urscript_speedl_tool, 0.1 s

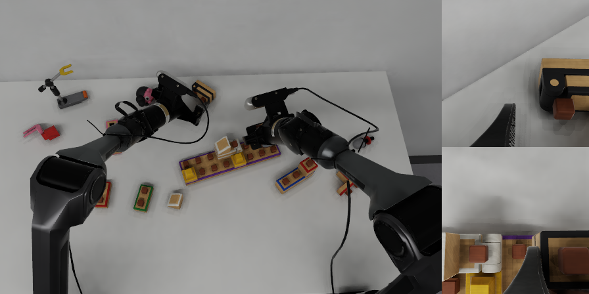R 111 765 406, -16 87 46, 94 0 33, 63. L -76 817 537, 50 51 70, 81 2 -59, 89. Camera 853, 0 90 43, 100 -1 0

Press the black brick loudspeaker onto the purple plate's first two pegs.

speedl(in_tool([0.000, 0.000, 0.000, 0.00, 0.00, 0.00]), a=5) # right
rq_move(123) # right
speedl(in_tool([0.000, 0.000, 0.000, -0.02, -0.01, 0.05]), a=5) # left
rq_move(27) # left
